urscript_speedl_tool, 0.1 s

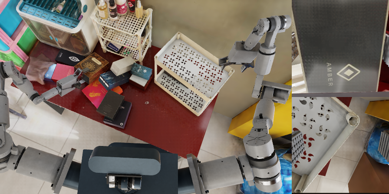R 398 975 477, 3 100 -1, 100 -3 -7, 81. L -342 1256 584, 62 44 65, -28 90 -33, 80. Camera 1334, 0 94 33, 100 0 0

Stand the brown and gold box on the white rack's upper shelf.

speedl(in_tool([0.000, 0.000, 0.000, 0.00, 0.00, 0.00]), a=5) # right
rq_move(0) # right
speedl(in_tool([0.001, -0.004, 0.011, 0.00, 0.00, 0.00]), a=5) # left
rq_move(0) # left
